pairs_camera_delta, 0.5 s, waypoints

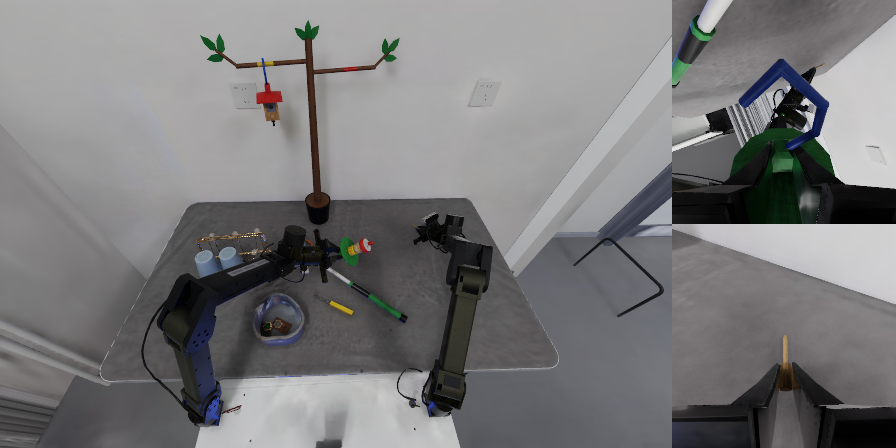R 352 21 1117, -37 -20 91, 88 -40 27, 9. L 21 97 848, 87 3 50, -18 -91 37, 16. Camera 880, 1 -68 -73

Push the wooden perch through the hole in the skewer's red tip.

R: position x=-69 y=+47 z=-116 rotation rx=+19.1 ry=-6.3 rz=-28.7 grip=-9 | L: position x=-31 y=+71 z=-31 rotation rx=+10.9 ry=+15.5 rz=+29.8 grip=-16
